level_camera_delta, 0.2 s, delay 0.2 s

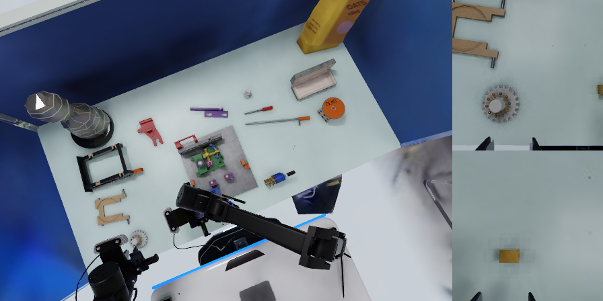R -124 902 -67, -45 87 -19, -37 1 93, 29. L -263 776 -165, -16 89 44, 94 -1 35, 26. Camera 968, 0 99 15, 100 0 0

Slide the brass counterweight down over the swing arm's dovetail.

R488521494501500500501 L500500500500500500499
